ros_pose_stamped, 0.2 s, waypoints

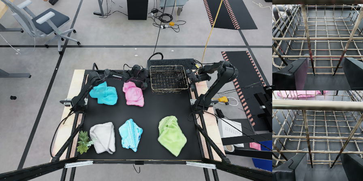R 221 -366 54, -3 90 -43, 100 3 0, 43. L 245 -112 52, 2 -92 -38, -100 -2 0, 43. Camera -247 14 910, 42 0 -91, 0 -100 0
right_pose: {position: {x: 0.2209, y: -0.3657, z: 0.0542}, orientation: {x: -0.588, y: -0.608, z: -0.370, w: 0.383}}
right_gripper: {position: 0.0431}
left_pose: {position: {x: 0.2454, y: -0.1125, z: 0.0525}, orientation: {x: 0.595, y: -0.582, z: 0.397, w: 0.388}}
left_gripper: {position: 0.0431}

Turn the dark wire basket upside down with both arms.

right_pose: {position: {x: 0.2208, y: -0.3661, z: 0.0542}, orientation: {x: -0.588, y: -0.608, z: -0.370, w: 0.384}}
right_gripper: {position: 0.0000}
left_pose: {position: {x: 0.2452, y: -0.1126, z: 0.0532}, orientation: {x: 0.597, y: -0.580, z: 0.398, w: 0.387}}
left_gripper: {position: 0.0000}
